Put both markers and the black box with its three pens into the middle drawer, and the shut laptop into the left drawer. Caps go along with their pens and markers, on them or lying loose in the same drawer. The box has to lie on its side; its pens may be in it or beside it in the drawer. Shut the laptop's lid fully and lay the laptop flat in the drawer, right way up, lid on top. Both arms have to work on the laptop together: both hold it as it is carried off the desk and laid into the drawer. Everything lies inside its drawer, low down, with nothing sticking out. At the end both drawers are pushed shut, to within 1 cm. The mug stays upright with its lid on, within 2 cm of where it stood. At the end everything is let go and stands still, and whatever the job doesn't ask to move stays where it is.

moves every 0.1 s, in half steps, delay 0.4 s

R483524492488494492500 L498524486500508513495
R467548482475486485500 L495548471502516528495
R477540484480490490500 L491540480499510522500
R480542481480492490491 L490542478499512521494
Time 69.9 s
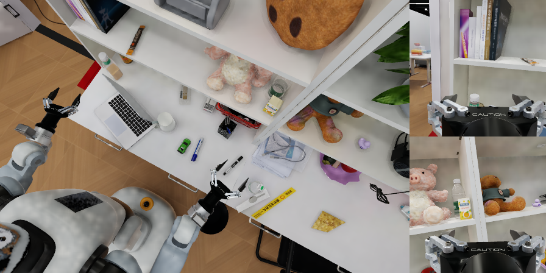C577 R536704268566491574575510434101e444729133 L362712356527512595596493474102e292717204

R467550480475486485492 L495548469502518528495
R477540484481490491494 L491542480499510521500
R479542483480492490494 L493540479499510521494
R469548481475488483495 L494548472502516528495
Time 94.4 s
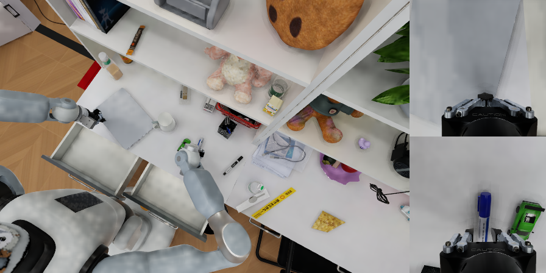C577 R493791301513594531406502533033e524687203 L369791341513597521447524419000e300647311

R500500500
L500498500
hold
hold
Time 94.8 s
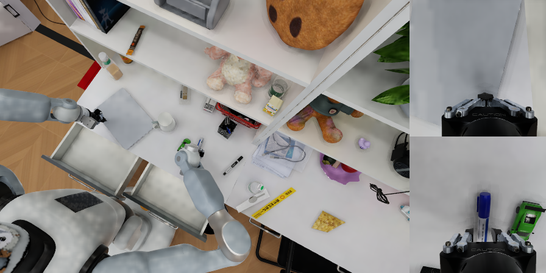C577 R493792301512594532406501533033e524686204 L370792341513597521447525419000e303646313

hold
R499504498
R500506500
R500500500
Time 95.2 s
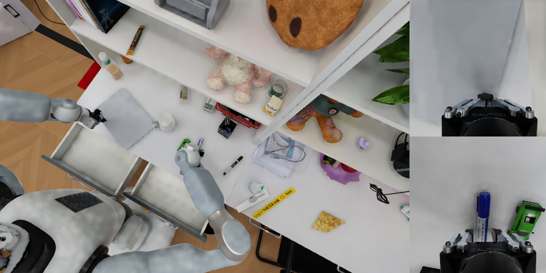C577 R493792301512594531406501533033e524686204 L370792341513597521447524419000e303646313

R500500500
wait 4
R500498500
R500498500500500500467
R500498500500500500467
R500498500500500500478
R500500500500500500484
R500498500500500500484
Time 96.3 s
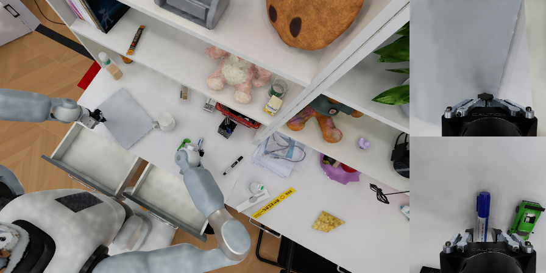C577 R493792301512594531406501533028e524686205 L370792341513597521446524419000e303645313

R500498500500500500484
R500474500 L500476500
R498450501 L500450500
R501434506 L503436501
R499432507 L501438497
R500458504 L503464496e492472484
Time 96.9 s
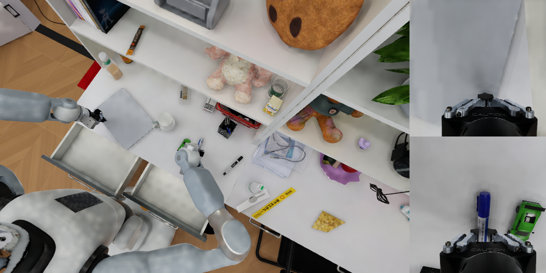C577 R493791301512594530406502533018e524685204 L369791341513597520446524419000e302645312

R500482504 L503488496e505484497
L500502496
hold
hold
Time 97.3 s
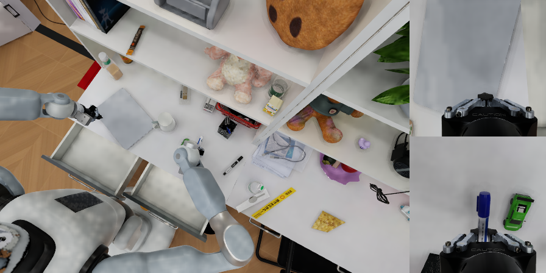C577 R493781301512594530406502533018e525681203 L369780342513597521447524419000e298640308

L503500496
hold
R495500471
R490502441502502499490
R484506424500504500490
R478508420
R482504424498502501490
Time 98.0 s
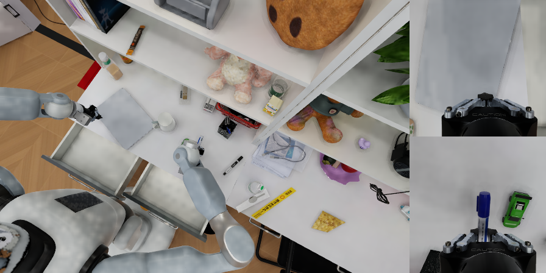C577 R493779301512594531406502533018e526680201 L369779341513597521447524419000e299638307

R483506422
R482506423500504500490
R482506423
R481506421499502503490
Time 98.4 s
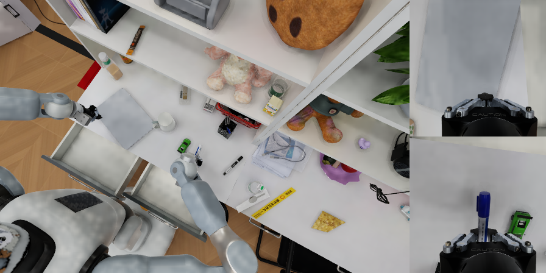C577 R491779287514594531406502535018e527679191 L369779341513597521446524419000e299638307

R483506422
R483506422498504501490
R482504423
R479504422498502501490
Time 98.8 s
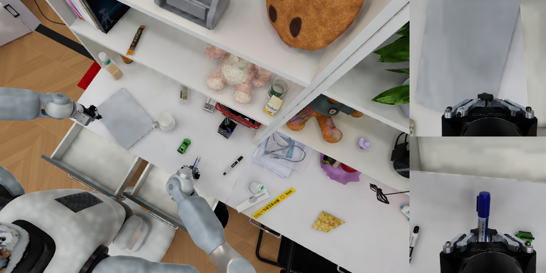C577 R488780273515594531407502538018e526677179 L370779341513597521446524419000e299638307

R481506421498504501490
R481506421
R481506421499504503490e477478436
R481506421
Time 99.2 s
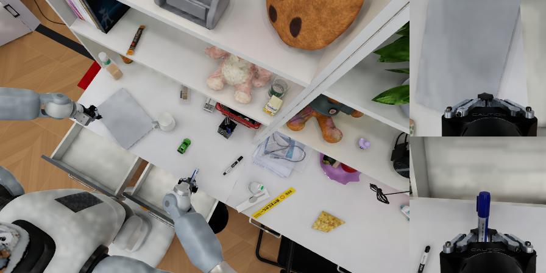C577 R486780258515594531408502540018e524673167 L370779341513597521446524419000e299638307

R482504423
R485522430498504501490
R485544434
R486550441
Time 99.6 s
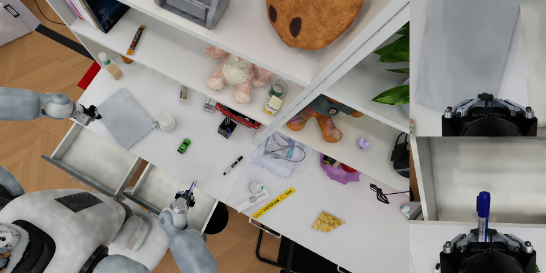C577 R483780243516594531409502542018e521669155 L370779341513597521446524419000e299638307

R493560461
R498572481
R498580492
R500580491
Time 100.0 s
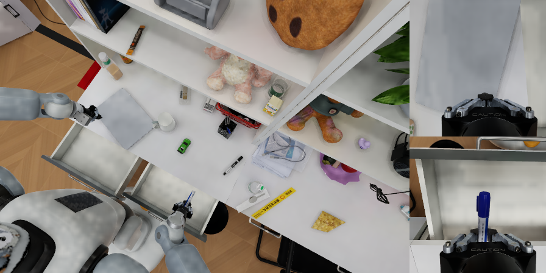C577 R481785232516594531410501543018e518666149 L370779341513597521446524419000e299638307

R501580493
R501580493
R501576493
R499572494e496550520
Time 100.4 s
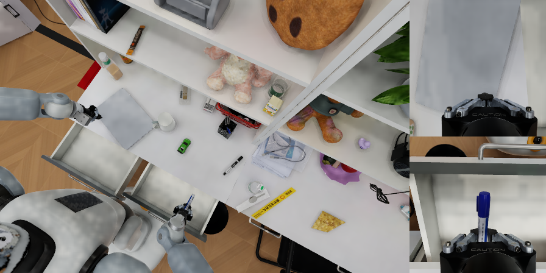C577 R480798229516594530410501544018e520672155 L370779341513597521446524419000e299638307

R500556496e493540510
R503540496
R502524499
R502516499
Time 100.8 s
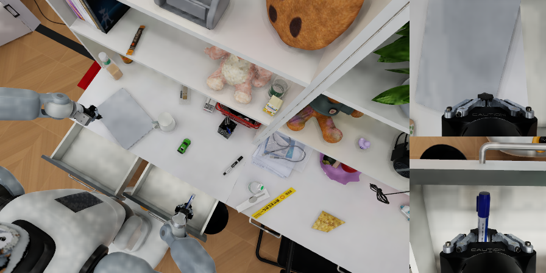C577 R480813228516594530410501544018e522681162 L370779341513597521446524419000e299638307

R499508498500500500518
R499504498500500500518
R497504499500500500515
hold
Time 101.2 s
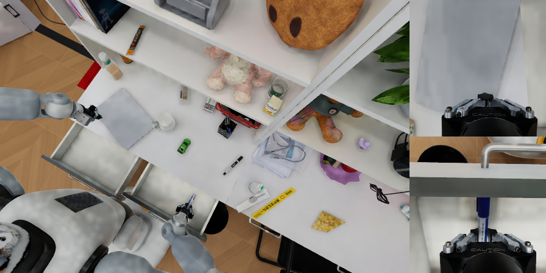C577 R480820228516594530410502544018e521686163 L370779341513597521446524419000e299638307

hold
hold
hold
R500454500
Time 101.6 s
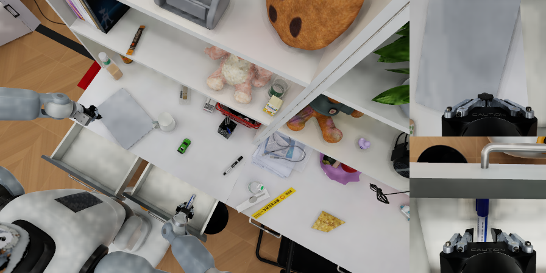C577 R480820228516594530410502544034e521686163 L370779341513597521446524419000e299638307

R500408500
R499380507
R495380509
R495380509
R495380509
R498424510
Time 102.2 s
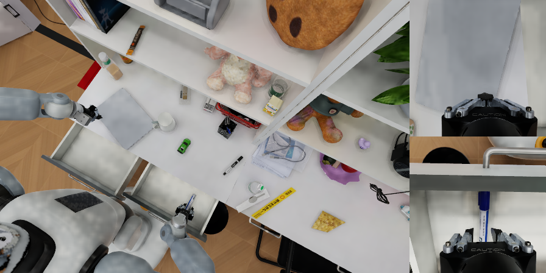C577 R481810226517594528410503544034e521679159 L370779341513597521446524419000e299638307

R498470510
R500496504
R499498503
R499498503
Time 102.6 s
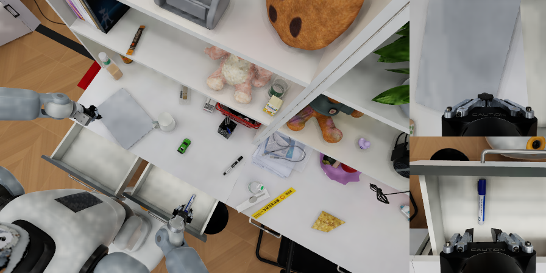C577 R480788227516594529410502544034e518665149 L370779341513597521446524419000e299638307

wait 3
R514486525
R528474546
R537468560
R547474558504506498500
R554480554502508499500
R557484551501508497500
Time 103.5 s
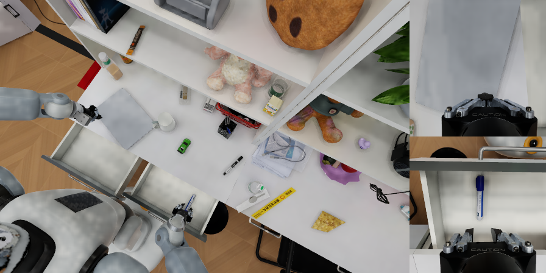C577 R481785230515595528410501544034e517664148 L370779341513597521446524419000e299638307

R560486549501510497500
R561490546501510497500
R564492543501510497500
R561492542502512499500
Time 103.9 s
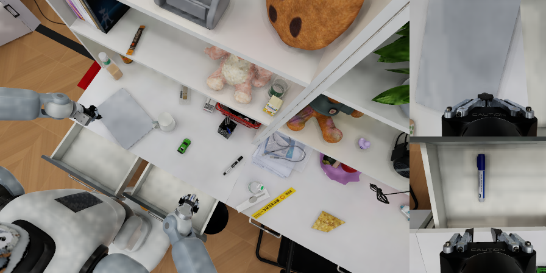C577 R489780240516594529412501547034e518665149 L370779341513597521446524419000e299638307

R567492544502512499500
R563494541501512497500
R563494541501512497500
R562492544500512500500
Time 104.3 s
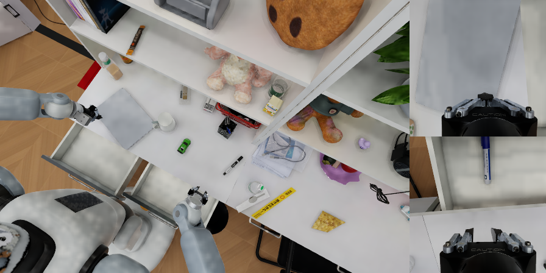C577 R500778249518594528415501553034e520668153 L370779341513597521446524419000e299638307

R563492541499512498500
R564492543501512497500e507524523
R561494540502512499500e505526524
R556496536500512500500
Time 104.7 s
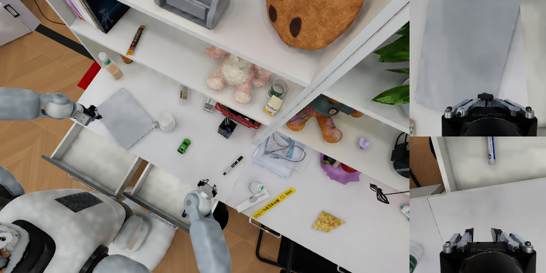C577 R511777257521594526420501560034e521670157 L370779341513597521446524419000e299638307

R536498521500508500500
R531498519500506500500
R531498519500506500500
R532496521
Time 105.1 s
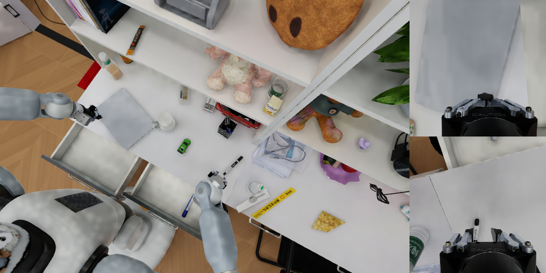C577 R523775265523594525425501566034e523674162 L370779341513597521446524419000e299638307

R525498515500504500500
R518500511500504500500
R518498509499504498500
R515498508
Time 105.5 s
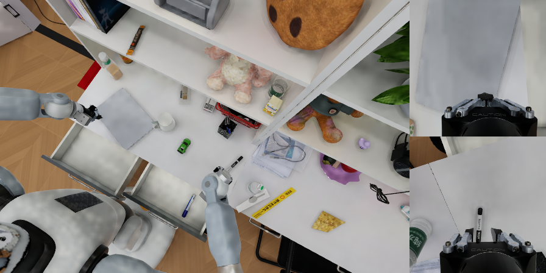C577 R529775269524594524427501569034e524676166 L370779341513597521446524419000e299638307

R516498510500504500500
R515500508
R514500507
R508500503
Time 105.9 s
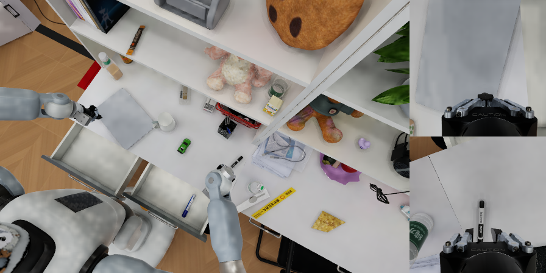C577 R532774272525594523429502570034e524677168 L370779341513597521446524419000e299638307

hold
hold
hold
R508528512
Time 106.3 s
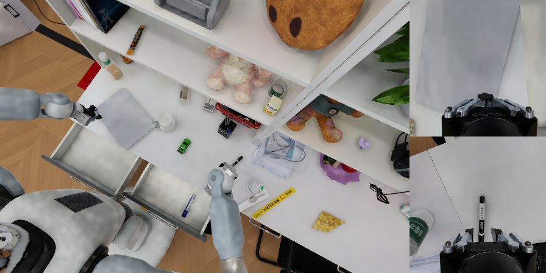C577 R534774273525594523430502571034e525677169 L370779341513597521446524419000e299638307

R515554522
R509548509
R509544500
R513546505
R512552501
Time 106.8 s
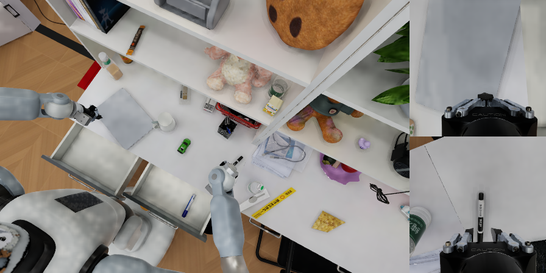C577 R535777276526594524430501571034e525678171 L370779341513597521446524419000e299638307

R511544499
R507532501
R506526499
R504518498
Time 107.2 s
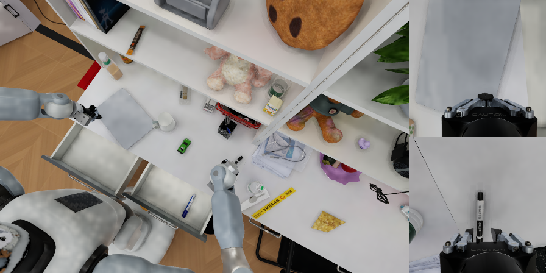C577 R538785278525594523430501571034e525682175 L370779341513597521446524419000e299638307

R502514495
R500510496500500500466
R500508496500500500466
R501506493498500501477
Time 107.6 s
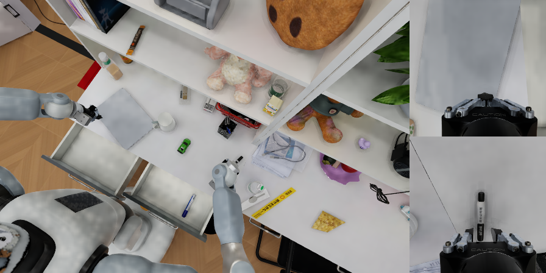C577 R539790279525594523430501571034e525684178 L370779341513597521446524419000e299638307

R501506493498502501488
R501506493497502499488
R502504495497500499488
R500480496
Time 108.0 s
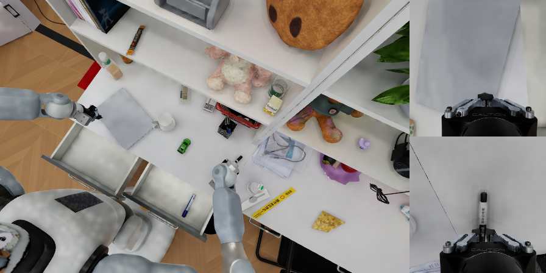C577 R539791279525594524430501571013e525685178 L370779341513597521446524419000e299638307

R500454496
R500436500
R500432504
R500458504
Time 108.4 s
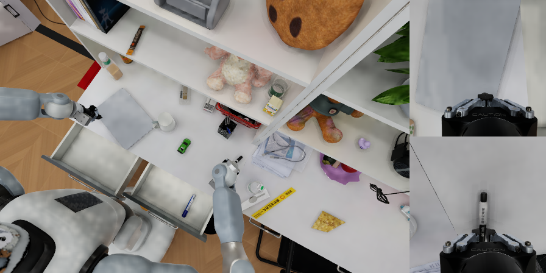C577 R539791279525594522430502572013e525684178 L370779341513597521446524419000e299638307

R500482504
R500498500
hold
hold
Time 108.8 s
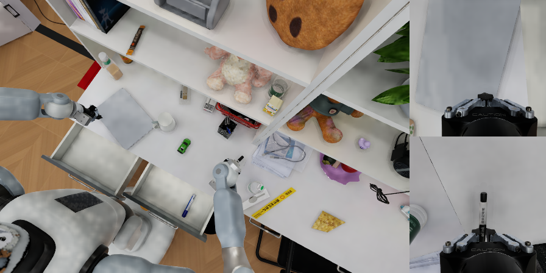C577 R539781278525594522430502572013e525681175 L370779341513597521446524419000e299638307

R480500476500496500490
R461500454500492500490
R448506440500490500490
R444506442501490502490
R444506440499490503490
R446506441498490501490
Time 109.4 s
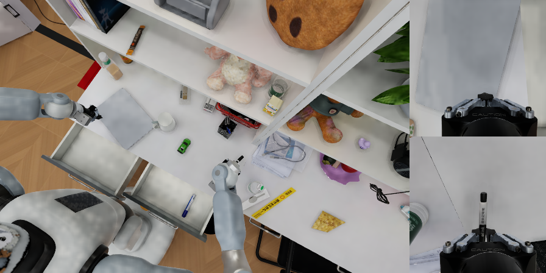C577 R537779276525594523429502570013e525680173 L370779341513597521446524419000e299638307

R445506439498490501490
R444506440498490501490
R445504439500490500490
R444504440500490500490
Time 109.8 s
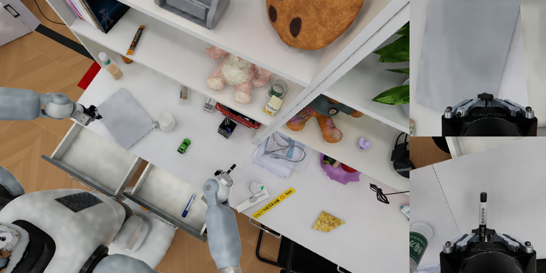C577 R528779265524594525425501566013e523675162 L370779341513597521446524419000e299638307

R444506438498490501490
R444506440499490503490
R445506439499490503490
R444504438498490501490
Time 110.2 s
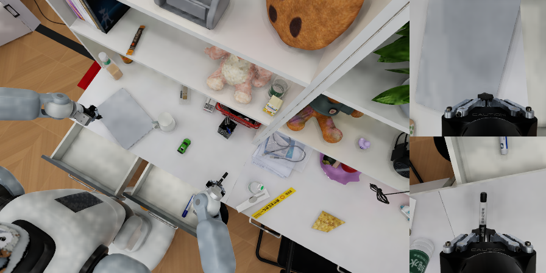C577 R518779254523594527420502561013e520669154 L370779341513597521446524419000e299638307

R443504438498492501490
R441506439499492503490
R443506438499490503490
R444506438496490502490
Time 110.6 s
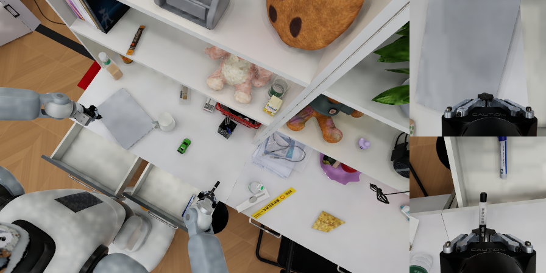C577 R509780243521594528416502555013e516663146 L370779341513597521446524419000e299638307

R450524444496492502490
R453544451499494503490e509494514
R461548454499494503490e513504518
R478558471
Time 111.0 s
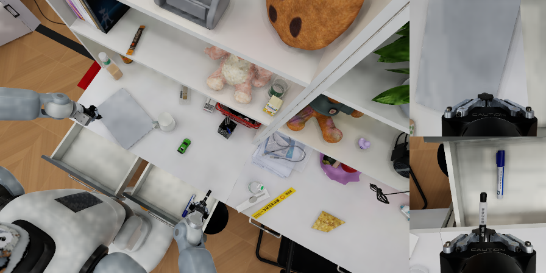C577 R499780231519594530413502549013e513656142 L370779341513597521446524419000e299638307

R492570488
R497578493
R499578494
R499580494
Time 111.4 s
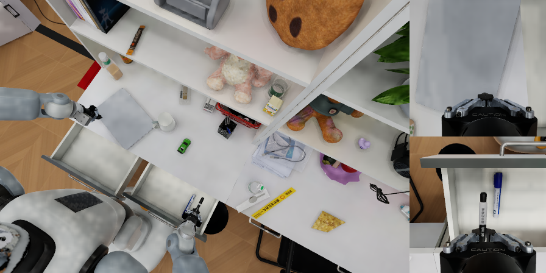C577 R491788223517594531411502545013e514656143 L370779341513597521446524419000e299638307

R499578494
R498574492
R499570494
R499556494
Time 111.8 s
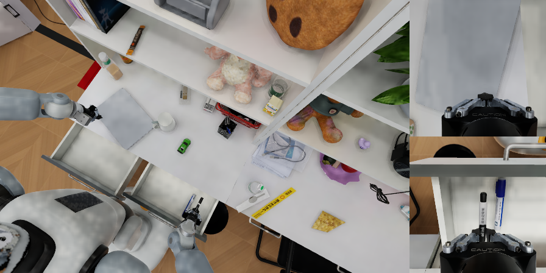C577 R491802223517594531411501545013e517666148 L370779341513597521446524419000e299638307

R499540494
R499524494
R498516496
R498510496498500501522
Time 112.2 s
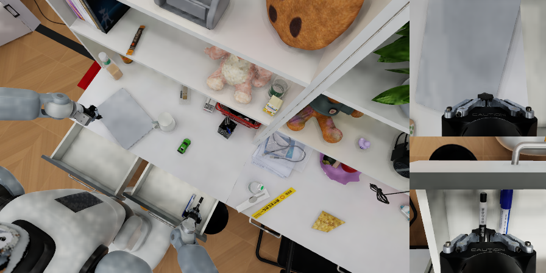C577 R491816223517594530411501545013e519677153 L370779341513597521446524419000e299638307

R496506497498500501522
R496502497500500500519
R497502499500500500506
hold
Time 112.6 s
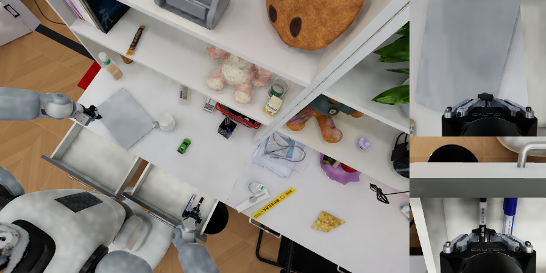C577 R491820222517594530411502545014e519680155 L370779341513597521446524419000e299638307

R498502496
hold
hold
R499454498
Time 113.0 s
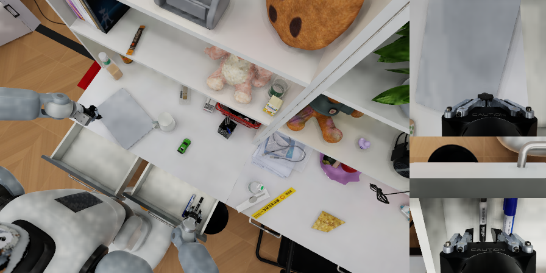C577 R491820222517594530411502545034e519679154 L370779341513597521446524419000e299638307

R499408498
R501380511
R498378514
R498378514
R499380512
R499426512
R499470512e497476499
